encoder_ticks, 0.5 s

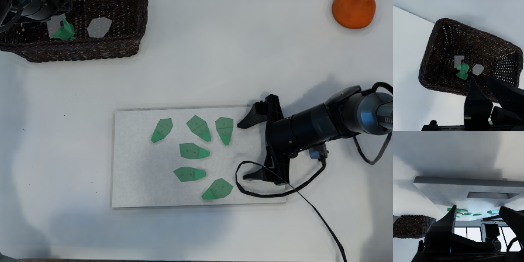R joints 20 114 -45 76 41 37, 251 -66 26, -6 65 -75, -100 -9 0, 95. L joints -3 111 -85 2 44 -27, 476 291 142, 42 0 -91, 36 -92 17, 33. Camera 4 -4 851, 32 4 -95, 3 -100 -3
2272,3343,1539,2910,2512,2473,95,2012,3310,1076,2073,2545,1743,33

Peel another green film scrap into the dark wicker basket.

2274,3370,1553,2895,2466,2491,95,1814,3210,1231,2116,2632,1329,54
